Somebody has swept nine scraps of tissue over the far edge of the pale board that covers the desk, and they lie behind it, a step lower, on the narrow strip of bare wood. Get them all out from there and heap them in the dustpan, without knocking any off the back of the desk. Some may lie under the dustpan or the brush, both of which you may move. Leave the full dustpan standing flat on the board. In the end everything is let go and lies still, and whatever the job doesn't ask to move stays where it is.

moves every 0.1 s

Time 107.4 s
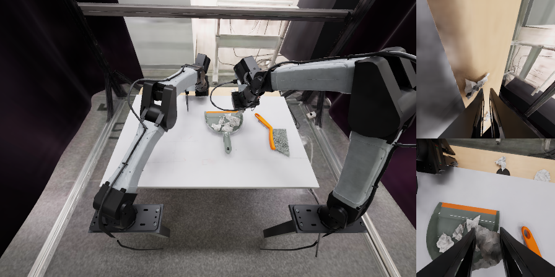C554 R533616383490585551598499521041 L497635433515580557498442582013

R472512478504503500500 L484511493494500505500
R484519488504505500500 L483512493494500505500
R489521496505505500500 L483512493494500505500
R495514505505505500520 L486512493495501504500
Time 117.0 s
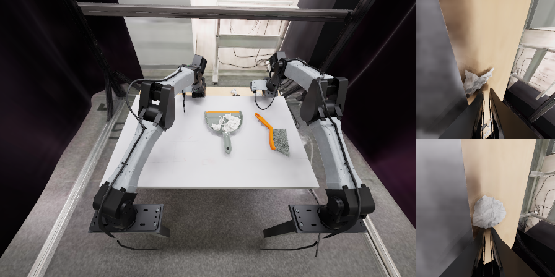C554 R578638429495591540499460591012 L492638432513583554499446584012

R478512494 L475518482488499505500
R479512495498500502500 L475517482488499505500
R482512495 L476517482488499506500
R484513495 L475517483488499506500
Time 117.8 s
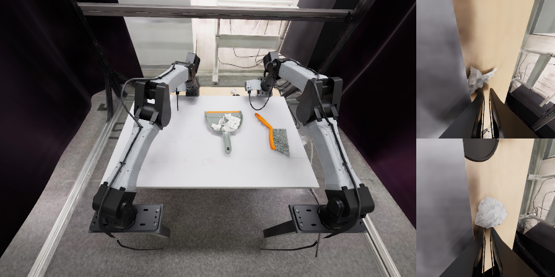C554 R571638429493591541499459591012 L484638431510586549499451587012

R495513495497500501500 L496518486492501503500
R495513495497500501500 L496519486492501503500
R495513495497500501500 L496519486492501503500
R495513495497500501500 L497518487493501503500
R495513495497500501500 L497518487493500503500
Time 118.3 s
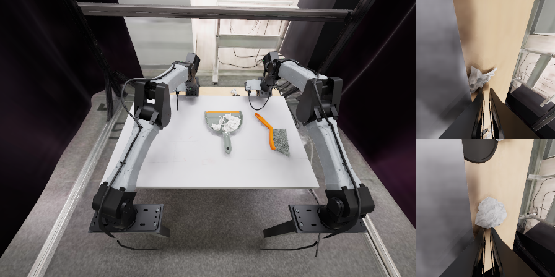C554 R571638430493591542500458591012 L484638431509587549499451587012

R496512495497499500500 L496518487493500503500
R497512495497499500500 L496519486492500503500
R497512495497499500500 L496519486492500503500
R498512495497499500500 L496518486492500503500
R498512495497499500500 L497518487493500502500
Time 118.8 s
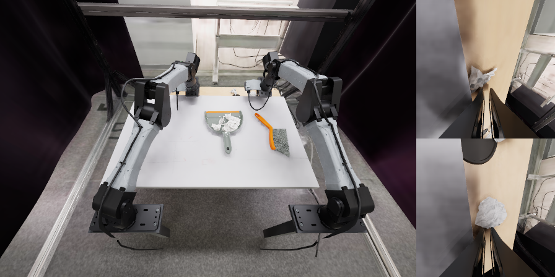C554 R571638430493591542500458591012 L484638431509587549500451587012

R498512495497499500500 L497519487493501502500
R498512495497499500500 L497519487493501502500
R498512495497499500500 L497519486492501502500
R498511495497499500500 L497519486492501502500
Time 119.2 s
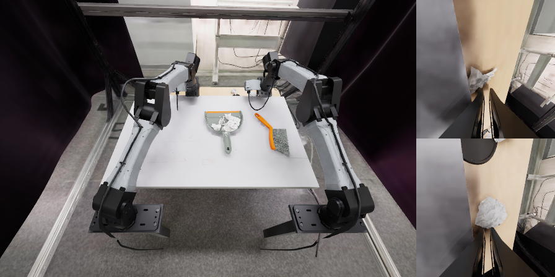C554 R571638430493591542500458591012 L484638431509587549499451587012

R498511495497499500500 L497519485492501502500
R498511495497499500500 L497518486492501502500
R498511495497499500500 L497519485492501502500
R498511495497499500500 L497518485492501502500
R498511494497499500500 L497519486492501502500
R498511494497499500500 L497519485492501502500
R498511494497499500500 L497519485492501502500
R496510495 L495518489494500503500
R493508496498499500500 L493517493496500504500
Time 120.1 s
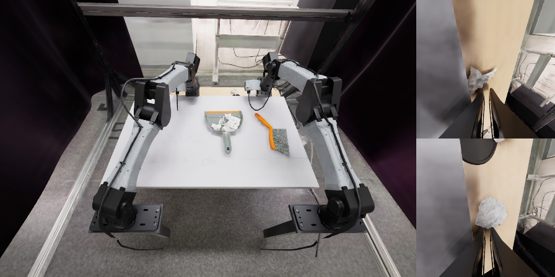C554 R571638430493590542500458591012 L484638432509586550499450587012

R491507496 L489517495496500504500
R489507497499499500500 L486517496496500504500
R489506497 L484516496496500504500
R489506497 L483516497496499504500
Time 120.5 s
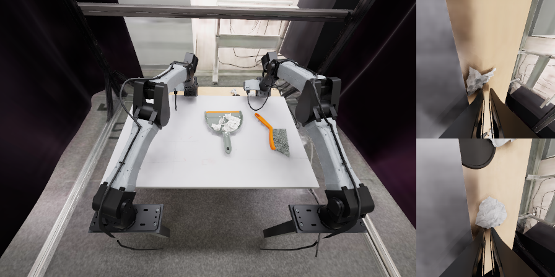C554 R569638430493590542500457590012 L481638432507586550499450587012

R490506497 L484516497497500504500
R492506497499499501500 L485516497497500503500
R492505498 L486516498497500503500
R492505498500499500500 L484516496496500503500
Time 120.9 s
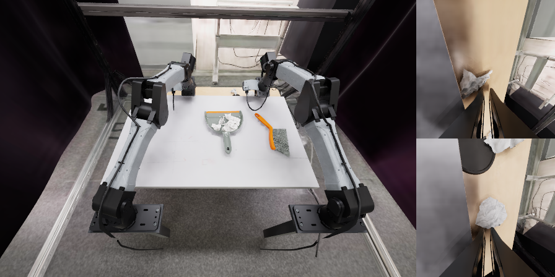C554 R568638430493590543501457590012 L477638434506586551499449586012

R492504498 L482516497496500504500
R492504498 L483515497496500504500
R493504497 L485516497496500504500
R494504497 L486515497497500503500
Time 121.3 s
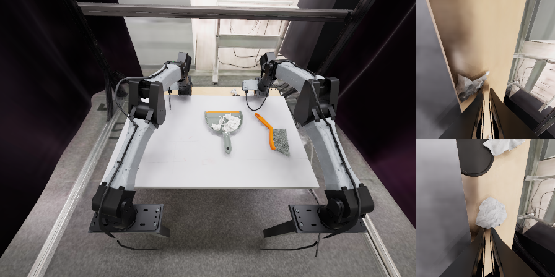C554 R568638430493590544501456590012 L473638435504586551499449586012

R494504497 L490515497497501503500
R494504497 L493515496497501503500
R494504497 L496515495496501502500
R495504497 L498515494496501502500
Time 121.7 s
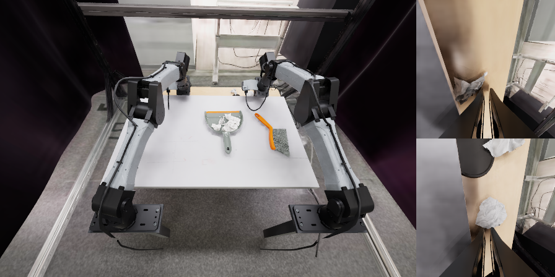C554 R567638430493590544500456590012 L471638435503586552499448586012

R495504496 L499515494496501502500
R496504496 L499515494496501502500
R496505496 L499515494496501502500
R496504497 L498515494496501502500
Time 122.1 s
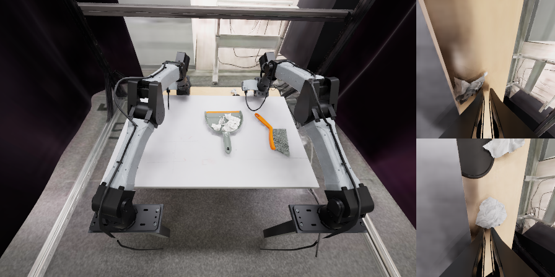C554 R567638430493590544500456590012 L471638435503586552500448586012

R496504497 L499515494496501502500
R496504497 L499515494496500502500
R496504497 L499515494496500502500
R496504497 L499515494496500502500
R496504496 L499515494496500501500
R496504497 L499515495496501501500
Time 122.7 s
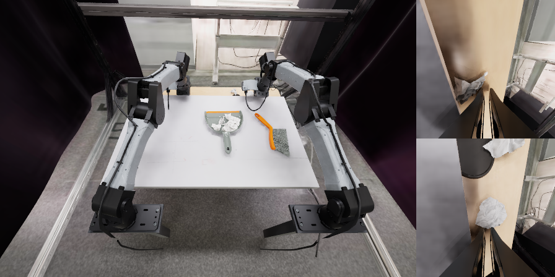C554 R567638430493590544500456590012 L471638435503586551500449586012

R496504497 L499515495497501501500
R496504497 L499515495497501501500
R496504497 L499515494496501501500
R496504496 L499515493496500501500
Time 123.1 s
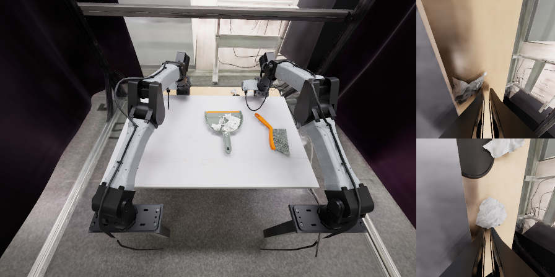C554 R567638430493590544500456590012 L471638436503585552500448585012

R496504497 L499515493496500501500
R500483497501500500500 L501493498501500500500
R503462497505500501500 L502472502506500499500
R500453497505508506512 L501459499507506503508
R497445497504517511512 L499446497507512506508
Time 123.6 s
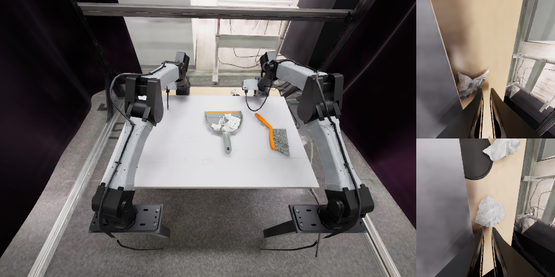C554 R567636430492589545504455589019 L470637434503585552502448585017

R496447499502526516517 L499446499506522512512
R496451499501532519511 L498452500505530517508
R496453499500536522517 L497466496502535521512
R494455498499538523512 L496475492500538523508
